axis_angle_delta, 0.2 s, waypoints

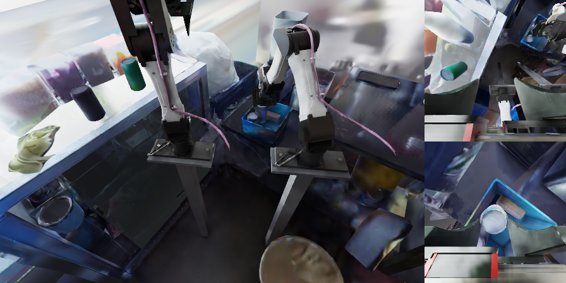R 463 -82 123, 62 7 -78, 14 -99 2, 64. L 271 251 578, 45 0 -89, -1 -100 -1, 87. Camera -423 -3 818, 65 16 -74, 16 -98 -7

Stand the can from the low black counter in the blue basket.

right position: 0.4 0.6 -1.5; rotation: -0.53 0.60 0.60 1.0; gripper: 2.3
left position: 0.0 0.0 0.0; rotation: -0.41 -0.91 0.07 0.1
